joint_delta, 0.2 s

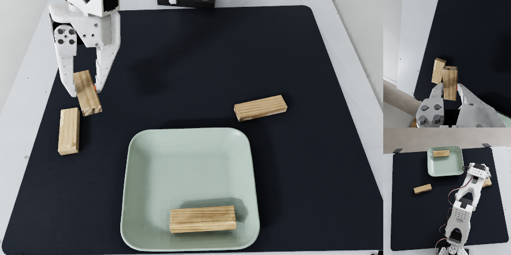R joints 15 20 -8 58 -39, 277 -78 58, 34 -9 -94, -51 82 -27, 21. Camera 495 96 327, -55 -12 -83, -17 99 -3

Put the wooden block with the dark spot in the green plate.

R445521478482544489
